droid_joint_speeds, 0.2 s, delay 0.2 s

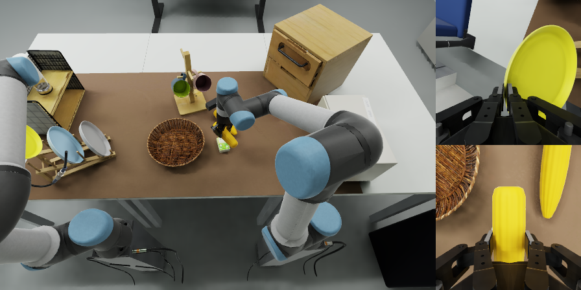R joints -158 -79 112 -123 -90 -13, 423 -77 124, 0 0 -100, 57 -82 0, 39. L joints -160 -99 100 -88 -63 -1, 306 758 357, -20 40 -89, 29 -85 -44, 4. Camera -193 -9 1022, 52 -3 -85, -4 -100 1

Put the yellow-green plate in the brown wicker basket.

[0.00, 0.00, 0.00, 0.00, 0.00, 0.00, 1.00, 0.24, 0.16, -0.31, 0.16, -0.41, 0.36, 0.99]
